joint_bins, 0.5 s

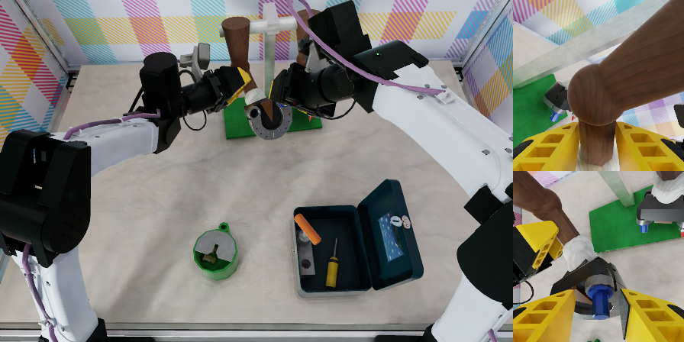R joints 27 109 102 -44 -12 37, 435 -50 211, 46 47 -75, 2 -86 -52, 38. L joints -16 119 77 30 41 -58, 512 40 180, 52 -84 -16, -27 -34 90, 30. Camera 1 -3 701, 49 2 -87, 0 -100 -2

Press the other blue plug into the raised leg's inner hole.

125 107 123 110 126 126 106 128 128 128 128 128 128 0
